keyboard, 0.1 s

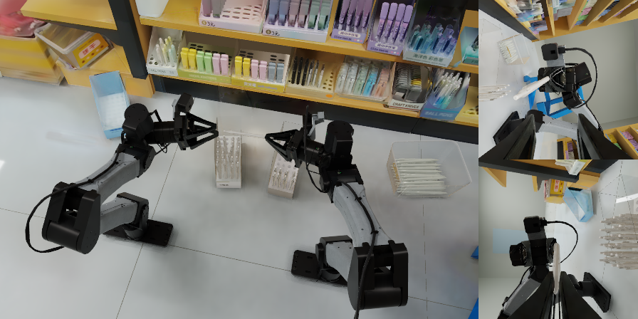R 81 838 598, -87 14 48, 20 98 7, 7. L -70 826 615, 100 -5 2, -4 -98 -19, 39. Camera 1100, 0 84 54, 100 0 0

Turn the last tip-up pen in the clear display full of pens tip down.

R> f3 s2 j2 x7
